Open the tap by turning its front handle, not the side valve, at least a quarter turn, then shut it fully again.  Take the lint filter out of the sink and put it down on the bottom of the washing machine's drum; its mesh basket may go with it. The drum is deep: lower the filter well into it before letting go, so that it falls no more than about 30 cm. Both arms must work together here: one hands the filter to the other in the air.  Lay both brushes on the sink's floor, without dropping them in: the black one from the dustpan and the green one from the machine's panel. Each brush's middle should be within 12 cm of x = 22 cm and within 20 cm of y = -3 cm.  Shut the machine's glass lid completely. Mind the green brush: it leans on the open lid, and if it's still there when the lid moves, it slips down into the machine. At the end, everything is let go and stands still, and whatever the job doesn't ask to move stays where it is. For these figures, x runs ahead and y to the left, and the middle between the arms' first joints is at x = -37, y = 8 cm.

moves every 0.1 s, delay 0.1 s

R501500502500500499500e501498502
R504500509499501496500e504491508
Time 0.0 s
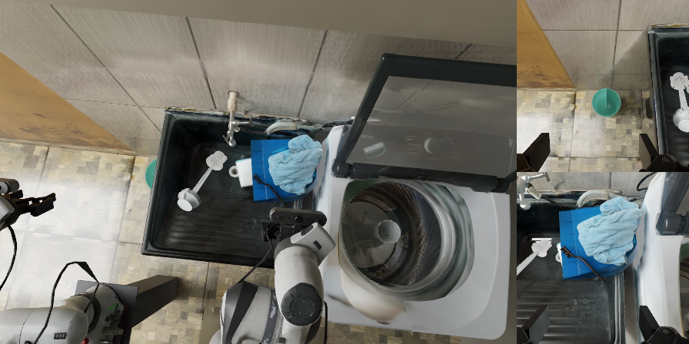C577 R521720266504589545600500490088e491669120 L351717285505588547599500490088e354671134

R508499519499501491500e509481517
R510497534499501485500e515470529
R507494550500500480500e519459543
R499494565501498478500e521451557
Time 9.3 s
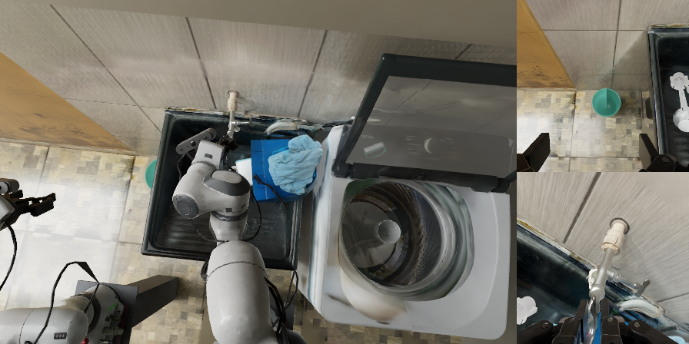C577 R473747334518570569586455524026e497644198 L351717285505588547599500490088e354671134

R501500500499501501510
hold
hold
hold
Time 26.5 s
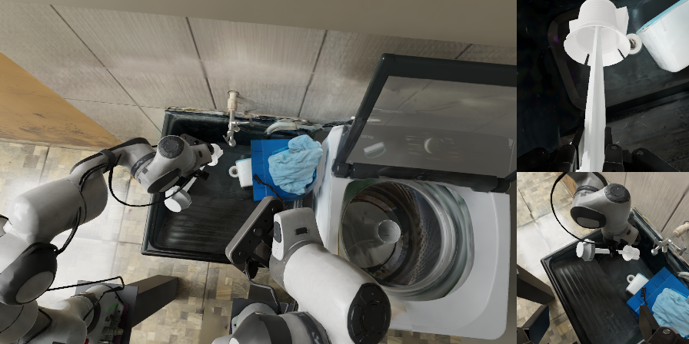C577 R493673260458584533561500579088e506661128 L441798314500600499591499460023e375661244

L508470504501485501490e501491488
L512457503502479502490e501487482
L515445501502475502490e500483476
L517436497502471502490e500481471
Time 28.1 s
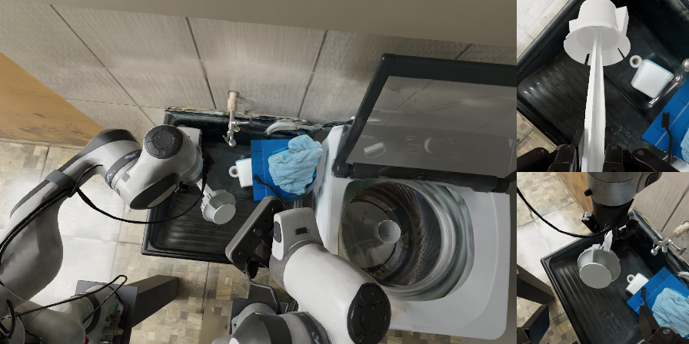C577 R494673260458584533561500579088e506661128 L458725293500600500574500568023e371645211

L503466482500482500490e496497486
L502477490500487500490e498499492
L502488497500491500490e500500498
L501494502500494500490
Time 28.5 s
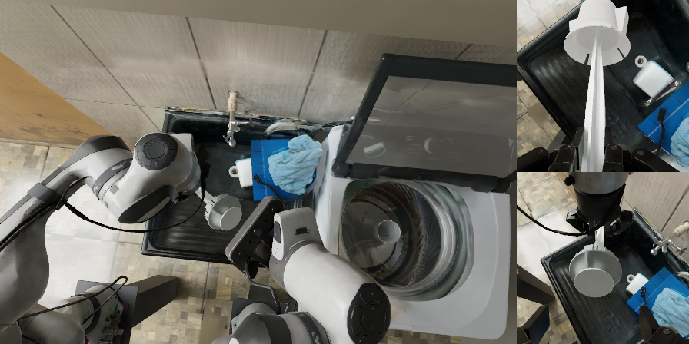C577 R494673260458584533561500579088e506661128 L458717287500600500564500577023e370644207

L501497505500496500490
L501498506500497500490
L501497506
L501497505
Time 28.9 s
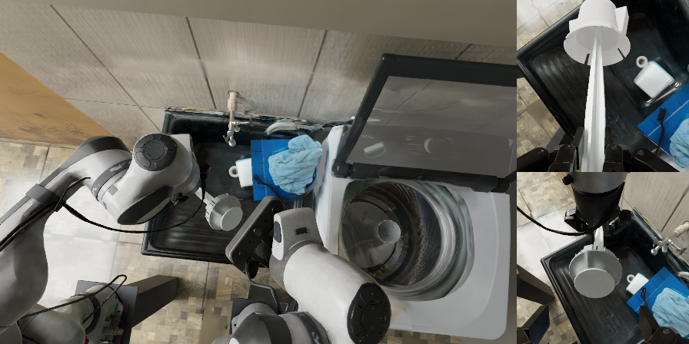C577 R494673260458584533561500579088e506661128 L458717287500600500563500578023e369644206

L502497505
L502498504
L502500503
L502501503
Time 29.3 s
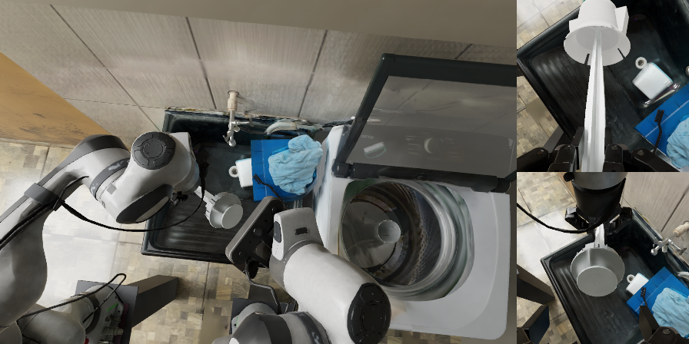C577 R494673260458584533561500579088e506661128 L458716287500600500562500579023e370644207

L501502502
L500501502
hold
hold
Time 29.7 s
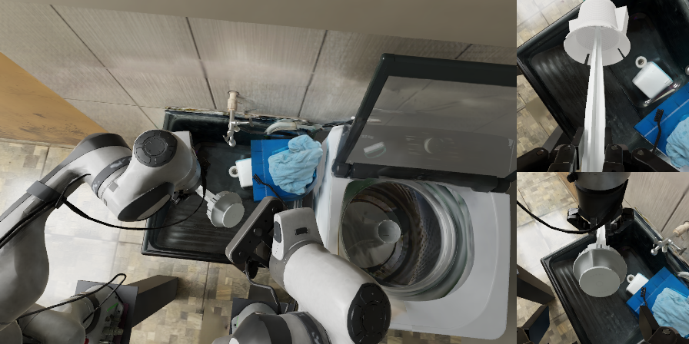C577 R494673260458584533561500579088e506661128 L459716288501600499562500579023e370644207

hold
hold
hold
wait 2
R494513506
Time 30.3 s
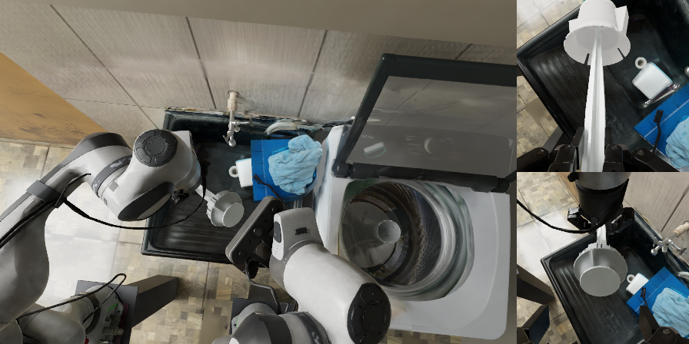C577 R494673260458584533561500579088e506661128 L459716288500600500562500579023e370644208

R487525511
R483532514
R480536514
R480533513
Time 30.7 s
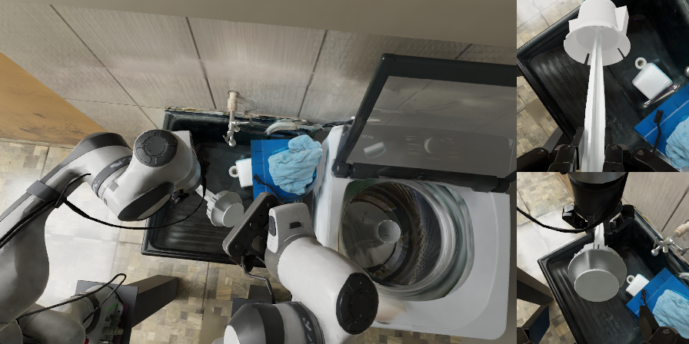C577 R491681264458585533562500579088e507661128 L459716288500600500562500579023e370644208

R482528511
R485518508
R487513506
R488510506
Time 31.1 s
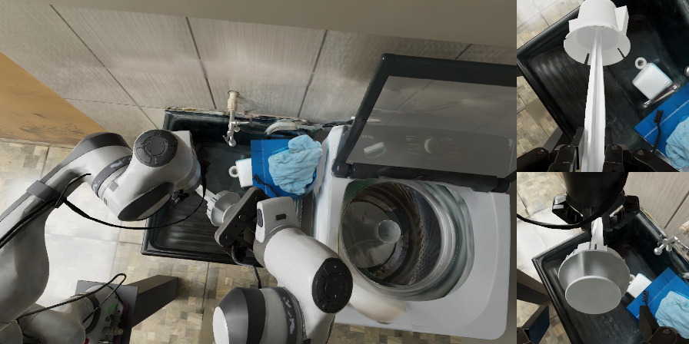C577 R488689266459585532562499579088e507661129 L459716288500600500562500579023e370644208

R488509506
R489506504
R490506504
R490505504
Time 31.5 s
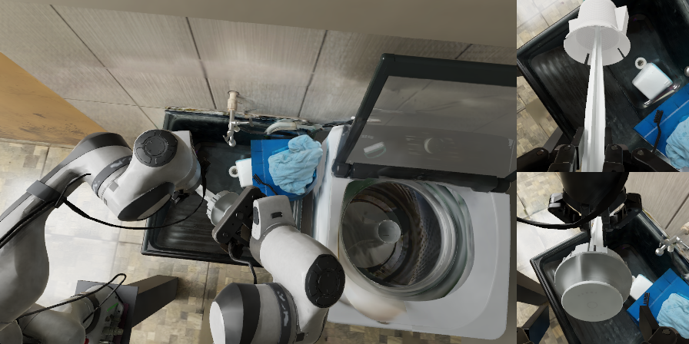C577 R486692268459585533562499579088e507661129 L459716288500600500562500579023e370644208

R490506504
R490506504
R490506505
R491504504500500502460
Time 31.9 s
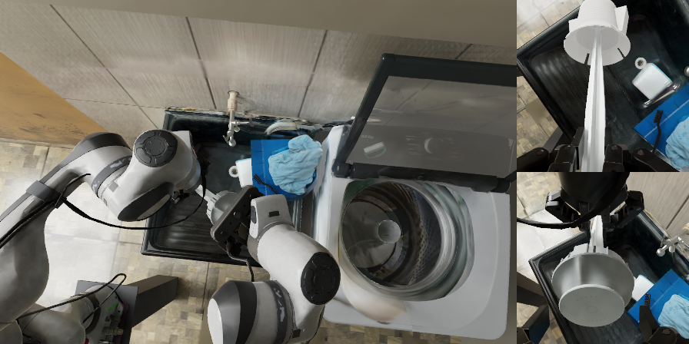C577 R485694268459585533562499579088e507661129 L458716288500600500562500579023e370644207

R492502503500500502460
R493500503500500502460
R494499503500500502460
R494498502500500502460
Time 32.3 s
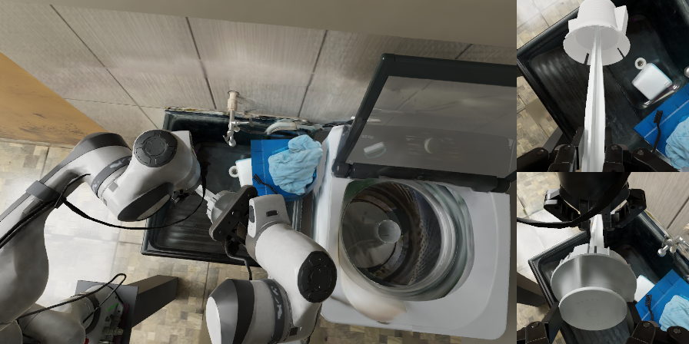C577 R484695268459585533562499579064e507661129 L458716288500600500561500579023e370644207

R494498502500500502460 L501501498
R495498503500500502460 L501501498
R495498503500500502460 L502501499
R496498503 L503501499
